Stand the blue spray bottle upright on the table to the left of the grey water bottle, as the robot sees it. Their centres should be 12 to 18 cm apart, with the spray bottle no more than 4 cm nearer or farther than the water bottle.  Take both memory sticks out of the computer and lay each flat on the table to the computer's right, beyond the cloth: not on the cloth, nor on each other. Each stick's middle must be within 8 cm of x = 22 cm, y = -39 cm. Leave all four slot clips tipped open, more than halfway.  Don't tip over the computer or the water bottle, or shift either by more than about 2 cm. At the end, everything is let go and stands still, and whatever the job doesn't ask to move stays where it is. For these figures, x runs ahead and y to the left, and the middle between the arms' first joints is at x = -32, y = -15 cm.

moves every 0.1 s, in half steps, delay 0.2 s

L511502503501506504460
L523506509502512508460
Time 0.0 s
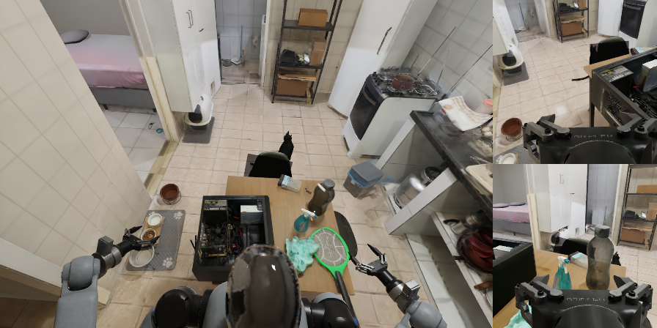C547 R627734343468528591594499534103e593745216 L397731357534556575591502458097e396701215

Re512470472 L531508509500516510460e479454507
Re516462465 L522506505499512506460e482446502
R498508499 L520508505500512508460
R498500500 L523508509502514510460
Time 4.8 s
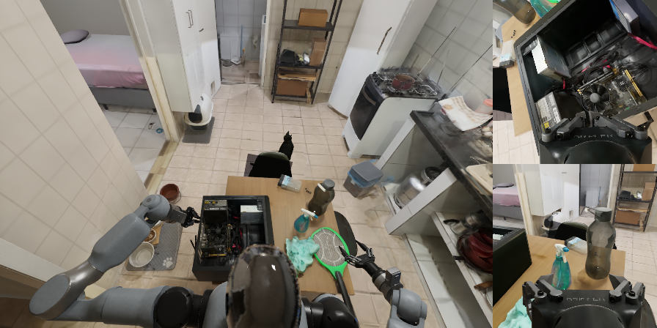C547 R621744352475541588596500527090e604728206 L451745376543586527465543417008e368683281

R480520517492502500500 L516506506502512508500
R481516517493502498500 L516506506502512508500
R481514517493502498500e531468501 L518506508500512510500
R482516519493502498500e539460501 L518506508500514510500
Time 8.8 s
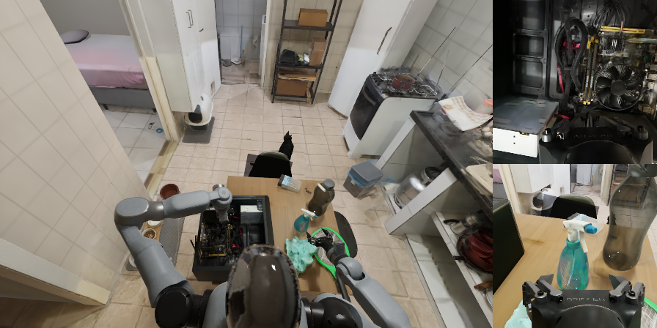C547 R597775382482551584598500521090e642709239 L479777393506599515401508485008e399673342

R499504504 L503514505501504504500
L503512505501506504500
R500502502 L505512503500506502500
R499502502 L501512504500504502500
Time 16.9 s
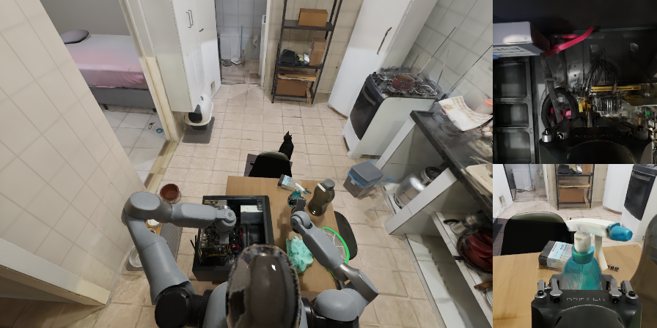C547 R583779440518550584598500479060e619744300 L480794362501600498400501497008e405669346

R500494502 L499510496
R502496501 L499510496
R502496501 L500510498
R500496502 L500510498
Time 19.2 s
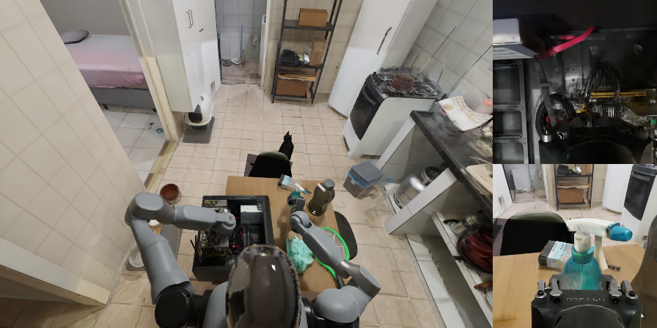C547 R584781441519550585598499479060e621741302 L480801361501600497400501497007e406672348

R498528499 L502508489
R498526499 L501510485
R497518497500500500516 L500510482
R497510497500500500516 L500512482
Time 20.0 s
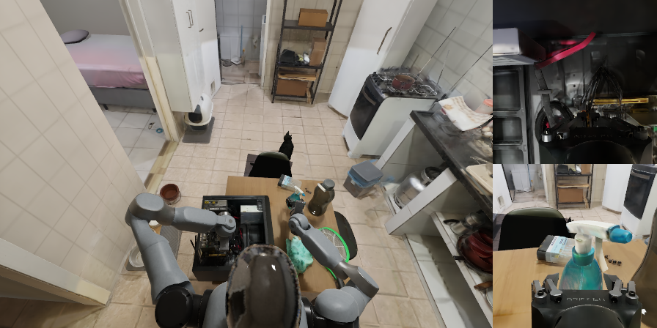C547 R583786441519550585598500479074e620743301 L480802358501600497400501497006e406673348

R498496490 L500472498
R495490481 L500472498
R494486477 L501474504
R496486476 L502474508502500500500
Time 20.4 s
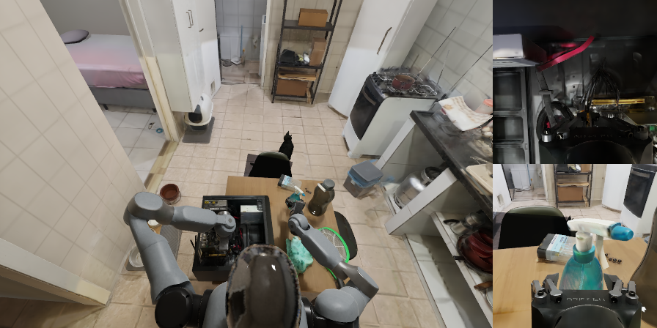C547 R583786439519550584598499478074e620743300 L480798357501600497400501497006e406670347

R494484475 L502478516506500501500
R494484475 L501484520506500501500
R494484477 L502492524506500501500
R496486476 L500498527506500501500
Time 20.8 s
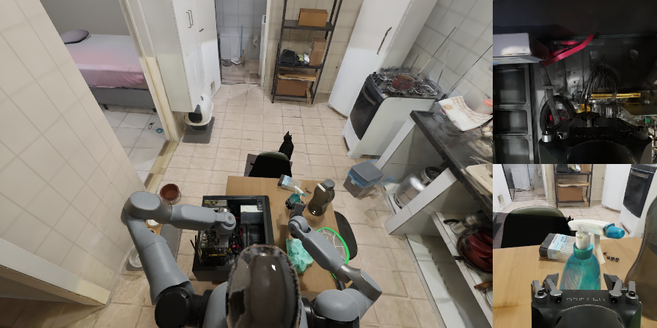C547 R582783434519550584598499478074e622742297 L480794361501600500400501497006e405668346

R494486475e504504481 L501502529506500501500
R494486475e504504481 L503504528506500501500
R494484475 L503504528506500501500
R494484477 L502504526506500501500
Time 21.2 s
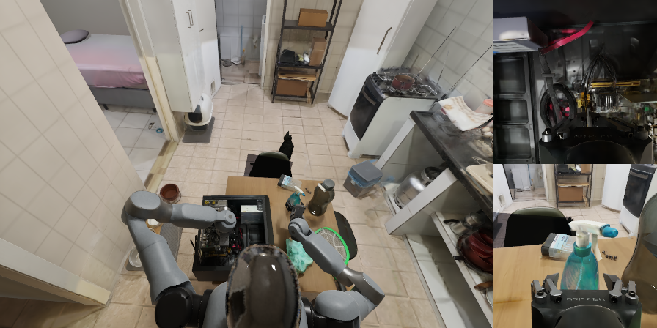C547 R581780429519550584598499478074e623742295 L480794366501600504400501497006e406668347

R497490486 L502504516
R497492486 L503504512504500501500
R498492484 L502504516
R496490484 L502504516504500501500
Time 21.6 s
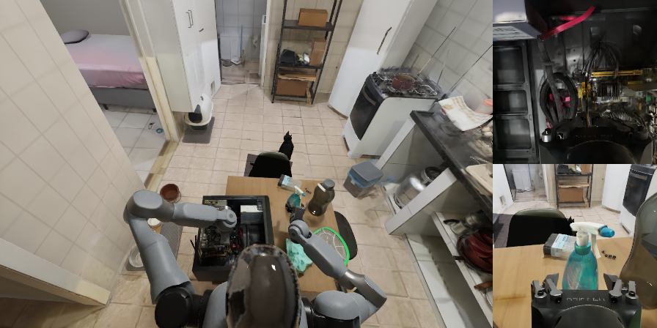C547 R580778427519550585598500478074e624742293 L480795370500600508400501497006e407668347

R498490484 L500504516
R499492486 L501504512504500499500
R497492486 L499504515
R497492488 L500504510502498501500
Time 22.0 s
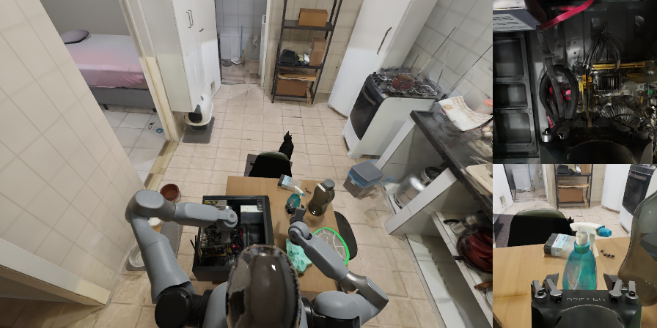C547 R579777424519550585598500479074e625742291 L481795373500599511400500498006e408668348

R499494488 L500502510
R500494490 L499502506502500501500
R500494490 L498502509
R498494492 L499502506
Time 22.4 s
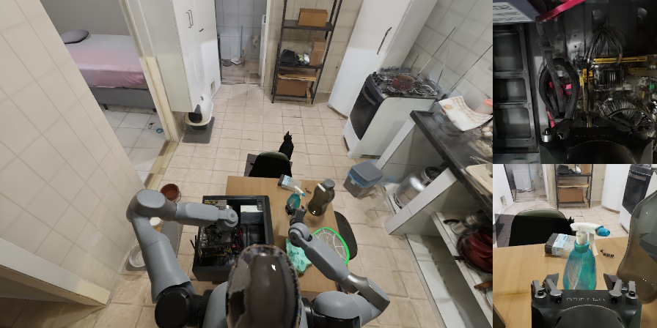C547 R579776422519550584598500479074e626742290 L481796376500599513400500497006e409668349

R500496490 L500502508502500500500
R500496492 L501502506
R500494492 L501502504
R498494492 L499502504502500501500
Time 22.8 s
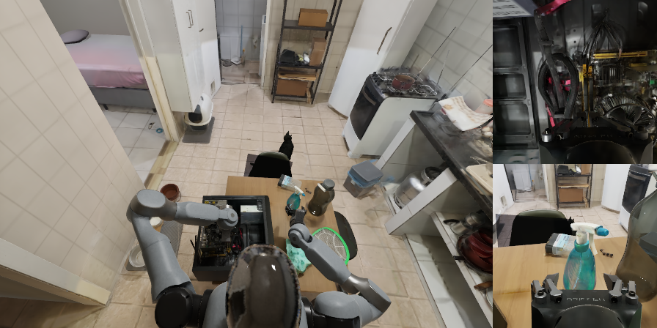C547 R579775420519550585598500479074e626742289 L481796377500599514400500497006e409668349

R498494490 L501502506
R500496490e510490500 L500504502
R500494490e510488500 L499504504
R498494492 L499502504
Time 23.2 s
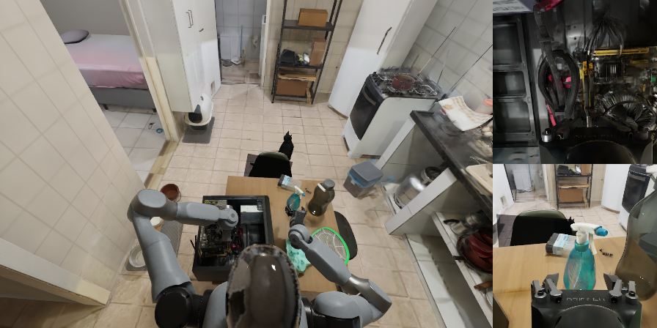C547 R578774418519550584598500478074e627741289 L481796378499599515400500497006e410668349

R497494497
hold
hold
hold
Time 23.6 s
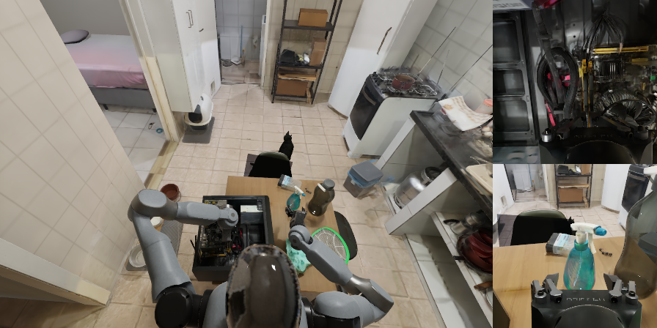C547 R578773418519550584598500479074e628740289 L481796379499599515400499497006e410669349

L502506500
L502510500
L500512500
L498514500
L498518500
L498522500
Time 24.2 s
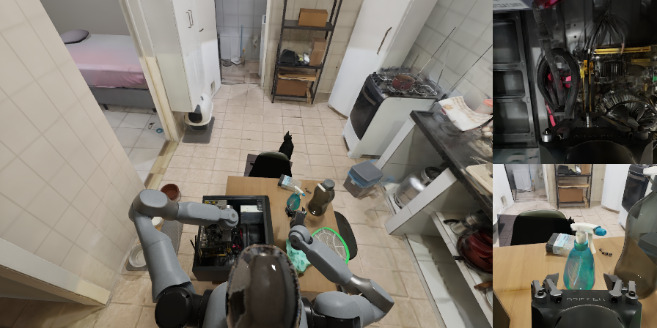C547 R578773418519550584598500479074e628740289 L481798379499599515400500498006e411670350

L500520498502498500493
L500504502502500500493
hold
hold
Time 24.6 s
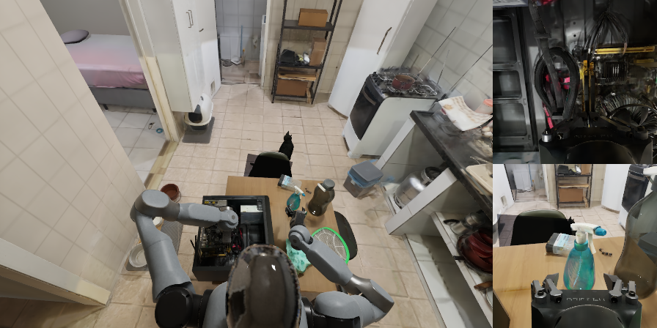C547 R578773417519550584598500479074e628740289 L481800379499599516400500497004e411671350

L502498500
L502496500
L502490500
L500484500
L500476500
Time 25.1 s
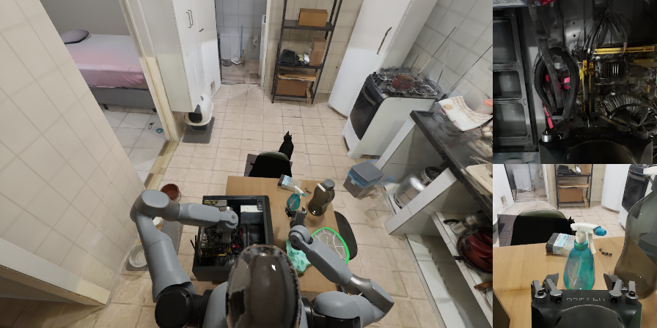C547 R578773417519550584598500479074e628740289 L481800379499599515400500497004e411670350

L502470501
L502468501
L500468500
L498470499
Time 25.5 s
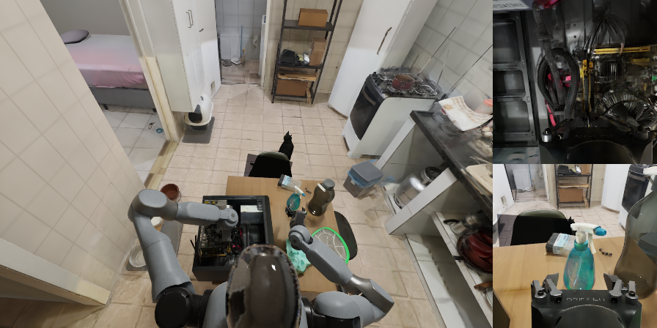C547 R578773417519550584598500479074e628740289 L481795379500599515400500498004e409668349

L498470500
L498468500
L498468500
L498468500
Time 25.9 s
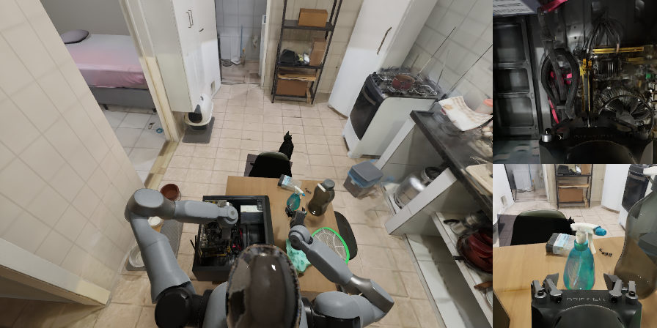C547 R578773417519550584598500479074e628740289 L481790379500599515400500498004e408665347

L498468500
L498468500
L500468500
L500468500
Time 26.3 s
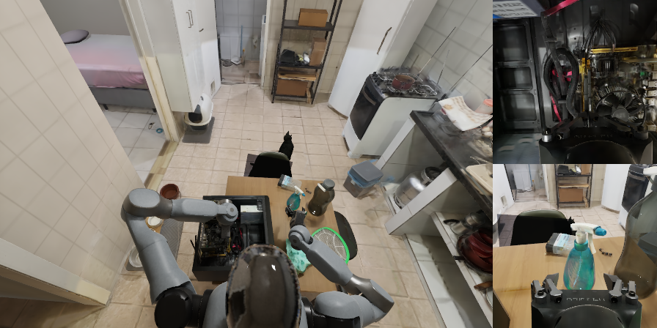C547 R578773417519550584598500479074e628740289 L481784379500599515400500498004e407662346

L502468501
Re507492502 L504470501501500498496
Re507492502 L506470501
R493494496499498504476 L510472500501498496496
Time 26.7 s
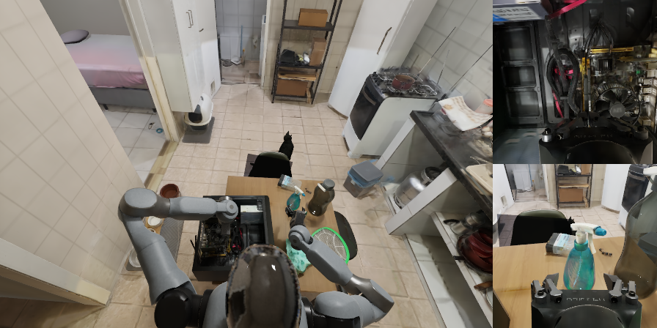C547 R578773417519550584598500479074e628740289 L481778379500599516400501498004e405660344

R485488487496494509476 L513472503501500494496
R482484484493494512482 L515474503500500492496
R482484486493494512494 L519476502500500492496
R480482486495494512500 L523480501500500492496
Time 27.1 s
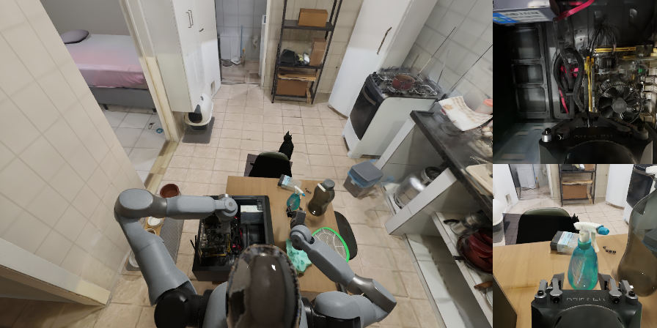C547 R575772415512555583598505482051e630738288 L484772379505599516400506497004e403658342

R482482486495494512500 L525482502502500489496
R482482486493492512500 L528484504502500489496
R482484486493492512500e519474502 L527484502500500490496
R485480487494494510500 L527486502500500490496
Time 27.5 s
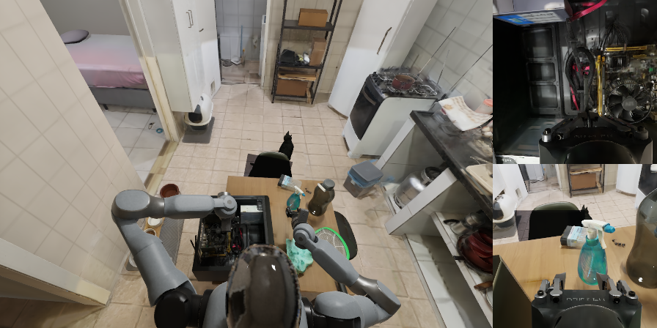C547 R571769412504559580598512486050e632736288 L489770380511598516401512497004e402658341

R483480488494494510500 L526486504502498489496
R480482486495494512500 L525488502502498489496
R483482488495494512500 L527488502499500488496
R482484486493494512500e521468503 L527488500499500488496
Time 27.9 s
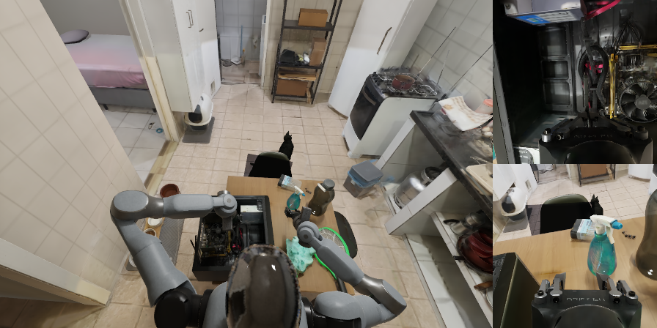C547 R567766409494564577597520490050e635731288 L495767380520597516402520497004e401659340

R485482487493494512500e524464505 L526488504502500489496
R485480487494494510500 L527488502502500489496
R482484486495494512500 L527488502500500490496
R482482486495492512500 L525488502500498490496
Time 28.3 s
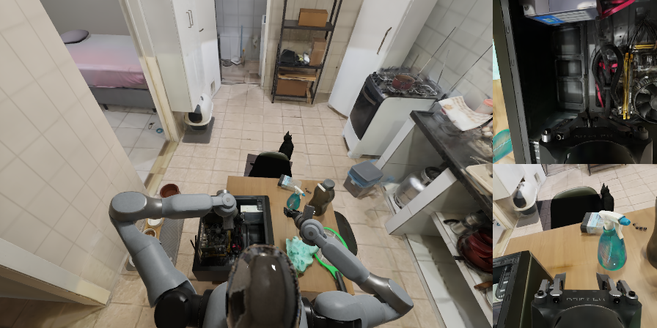C547 R563763406486567573596527493050e638727288 L500765380527595516404527498004e400660340

R485484487493494512500e519468502 L526488504502498489496
R485484487493494512500e517466504 L525488502501500487496
R485484487492494510500 L527488500499500488496
R484486485492494510500 L525488502500500490496
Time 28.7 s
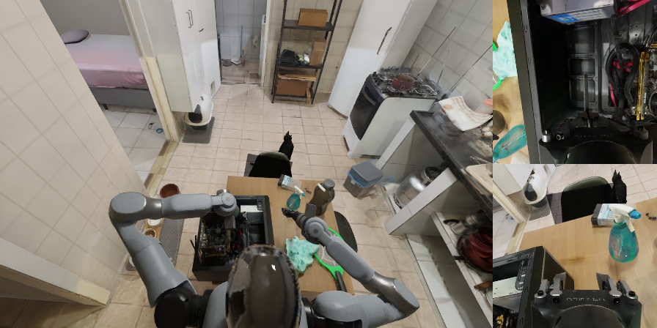C547 R559760403476569569593536496050e640724287 L506762381534592517406535497004e400661340

R485482487495494512500 L528486504502500489496
R485482487495494512500e514470499 L526488504502500489496
R485484487493494512500e515466503 L525488502502500489496
R485484487492494510500 L525488502500500490496
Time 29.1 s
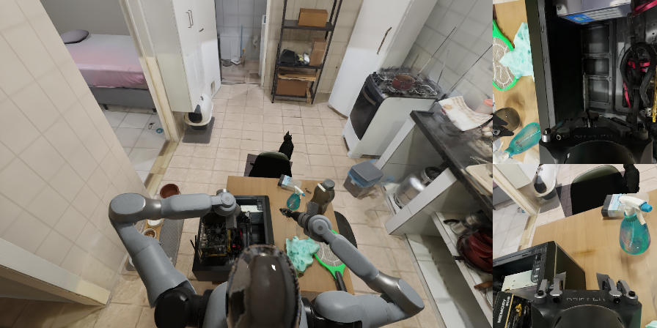C547 R555757399467570564590544499050e642720287 L511760381541589517409542498004e399662340

R487486489492494510500 L526488504499498488496
R485486489493494512500 L526488504499498488496e496516499
R489486488493496512500 L525488502502500489496
R487486489493496512500e512472499 L528486504502500489496
